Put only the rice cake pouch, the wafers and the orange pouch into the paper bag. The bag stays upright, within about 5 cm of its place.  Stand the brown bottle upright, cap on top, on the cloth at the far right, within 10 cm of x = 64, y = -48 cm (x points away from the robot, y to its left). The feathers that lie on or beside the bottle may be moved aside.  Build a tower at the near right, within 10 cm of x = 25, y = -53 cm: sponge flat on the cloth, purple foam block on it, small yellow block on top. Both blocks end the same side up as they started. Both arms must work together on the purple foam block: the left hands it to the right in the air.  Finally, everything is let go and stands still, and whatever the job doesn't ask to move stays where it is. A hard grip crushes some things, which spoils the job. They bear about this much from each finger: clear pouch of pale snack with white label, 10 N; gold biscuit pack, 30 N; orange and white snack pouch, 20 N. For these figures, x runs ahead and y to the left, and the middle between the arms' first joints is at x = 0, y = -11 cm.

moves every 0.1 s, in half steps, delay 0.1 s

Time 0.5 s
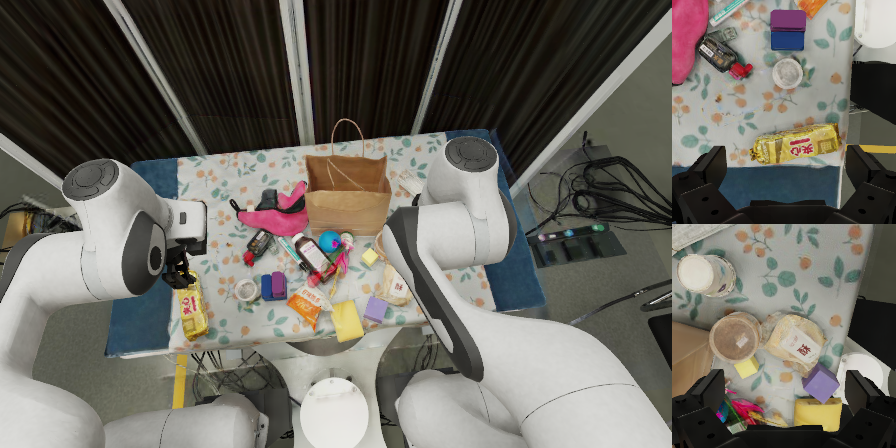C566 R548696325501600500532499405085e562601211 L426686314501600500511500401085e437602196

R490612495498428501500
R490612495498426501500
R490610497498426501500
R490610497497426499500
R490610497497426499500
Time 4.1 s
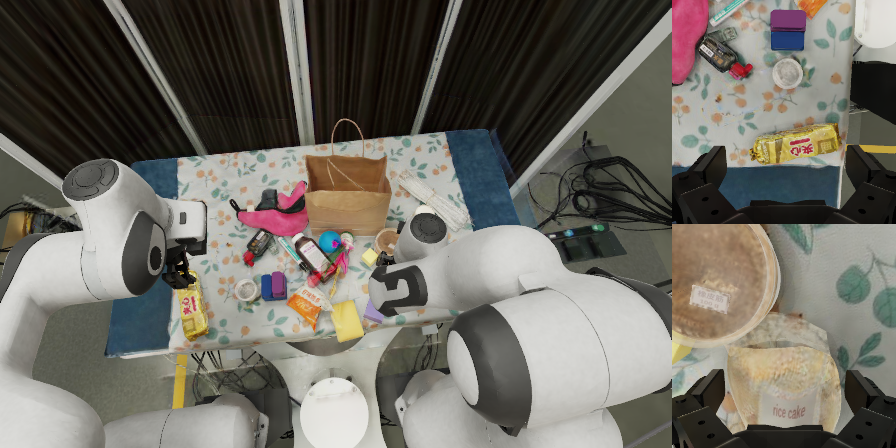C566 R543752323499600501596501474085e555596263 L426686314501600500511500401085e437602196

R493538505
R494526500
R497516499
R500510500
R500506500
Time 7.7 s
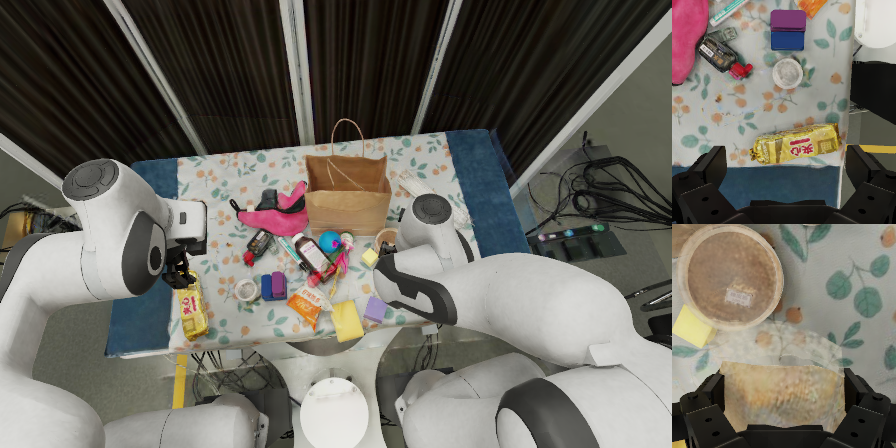C566 R542737324500600498596500473075e564594244 L426686314501600500511500401085e437602196

R501476496
R498476501
R498480505
R498486507
R499494504
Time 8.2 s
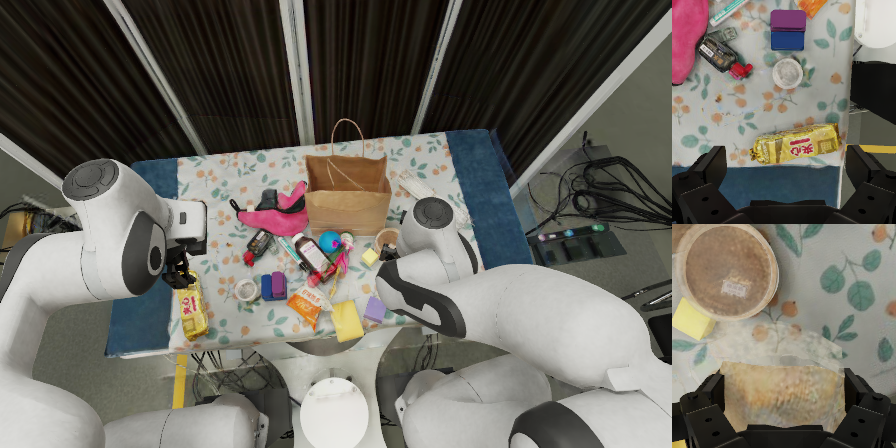C566 R543734322500600500596500473075e566594239 L426686314501600500511500401085e437602196

hold
R501504502
R501506502
R501506502
R501506502
R501506502
R501506502
R499506503
R499504503
R499504503
R499504503
R499504504
R499502504
R498502505
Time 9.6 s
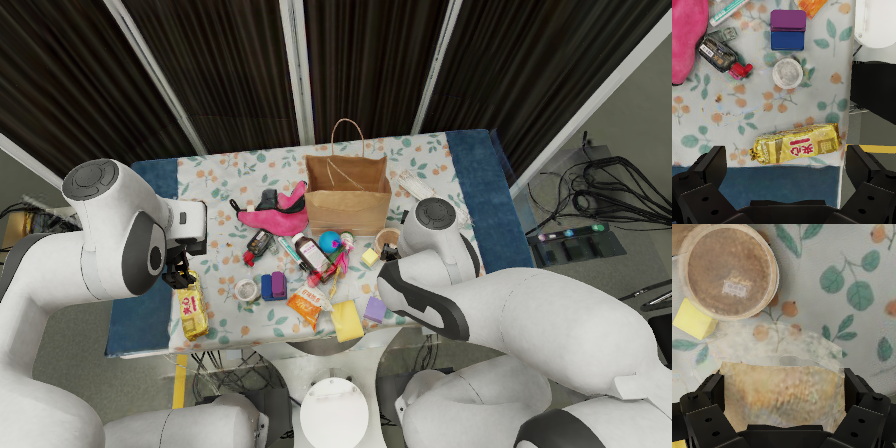C566 R543734322499600500596501472075e567594238 L426686314501600500511500401085e437602196

R498500507
R498498507
R498498507
R498498505
hold
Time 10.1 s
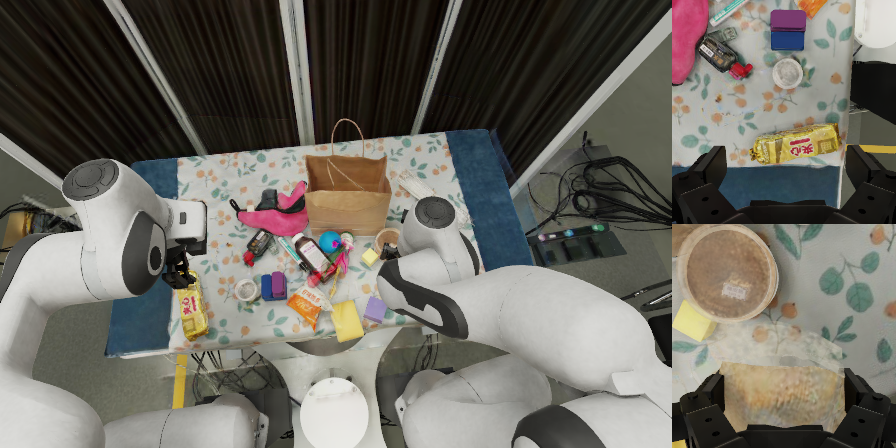C566 R543734323500600500596500472075e567594239 L426686314501600500511500401085e437602196

hold
hold
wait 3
R493492498497506503500 L509496501503506497489
R487484500494512506500 L517494505505512496489
R470460500486528515500 L539482509511528490489
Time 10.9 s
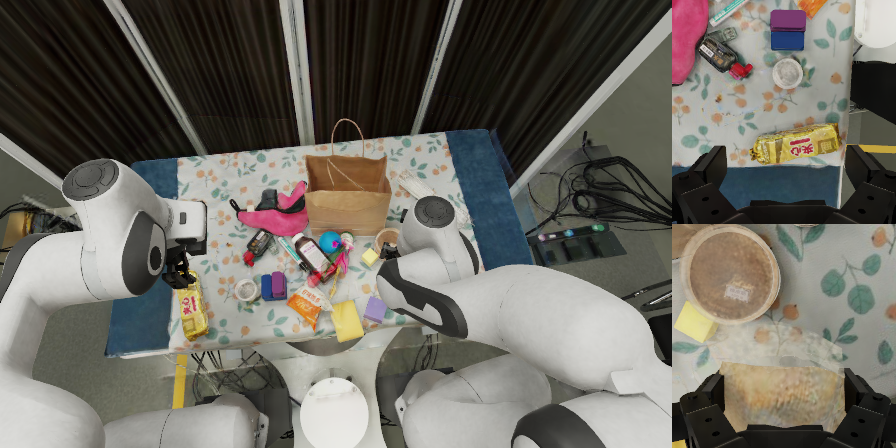C566 R543734323500600501596501472075e567594239 L426686314501600500510500400079e436602196

R456438501481544524500 L562474514517542483500
R441416502477558531500 L586464516524554477500
R432398501475564537500 L596458515528562471500
R428388494474568539500 L600456513530564470500
R425382491474568541500 L600456511529566468500
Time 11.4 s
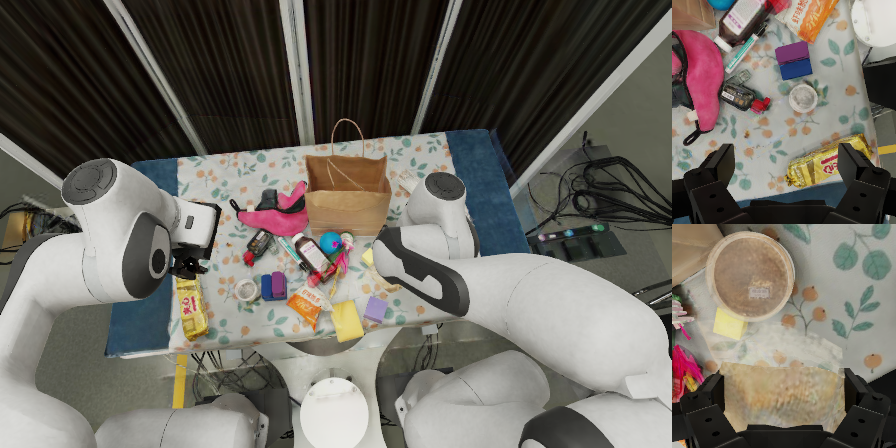C566 R536725326486599491584508447075e569595238 L436681318511599508482510402074e431603194

R424382489475568543500 L600458511527566469500
R423382487475568543500 L600460511527566469500
R424382484475568543500 L600460511528566471500
R424382483473566544500 L600458513528566471500
R422380483474566545500 L600456513528566471500
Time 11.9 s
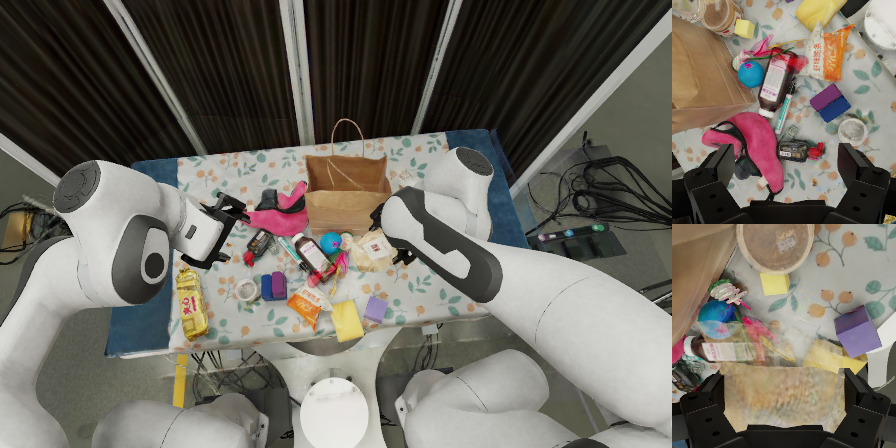C566 R524709328460591489552513415075e573596232 L453674321532593516447531421074e420605193

R422380483474566545500 L600454513527566469500
R424380483474564545500 L599454516525568470500
R425380480474564545500 L598456518525568470500
R434396477479550537500 L597458523526566472500
R446412473484540531500 L597460529524566472500
